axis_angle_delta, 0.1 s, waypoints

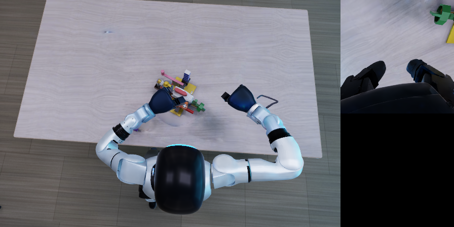R 280 -229 189, 22 -12 -97, 45 89 -1, 32, tips -18 69 128, -17 109 126, -51 51 54. L 258 2 200, 27 -57 -78, 23 -75 63, 25, tips 2 66 126, 3 98 131, 43 43 56. Camera 31 27 996, 23 1 -97, 3 -100 0

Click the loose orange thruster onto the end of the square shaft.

right position: 0.0 0.0 0.0; rotation: 0.65 0.73 -0.22 0.1; gripper: 3.9; thumb: 0.0 0.1 0.0; index: 0.0 -0.1 0.0; middle: 0.0 0.0 0.0
left position: -0.3 -0.3 0.4; rotation: -0.47 -0.75 -0.46 0.7; gripper: 0.0; thumb: 0.0 0.0 0.0; middle: 0.0 0.0 0.0
